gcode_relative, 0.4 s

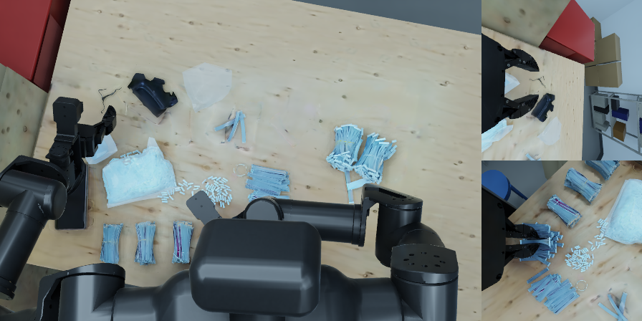R 113 41 43, -1 0 -100, 59 -81 -1, 10. L 442 350 112, 69 -12 -71, -17 -99 1, 63. Camera 87 19 1496, 16 -1 -99, -4 -100 0

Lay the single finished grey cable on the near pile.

T1 G91 G1 X-1.3 Y-0.3 Z-3.6 A-0.1 B-0.1 C0.0 S25.8
T2 G91 G1 X0.0 Y0.0 Z0.0 A0.0 B0.0 C0.0 S63.5
